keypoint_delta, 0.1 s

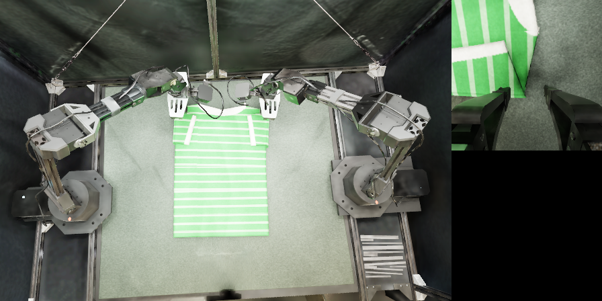R 138 967 367, -7 100 0, 3 0 100, 40. L -151 965 375, 9 100 2, 5 -2 100, 36. Camera 996, 0 98 21, 100 0 0

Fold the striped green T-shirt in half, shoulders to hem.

R497509497502500500502500500 L497512499499500502499500493
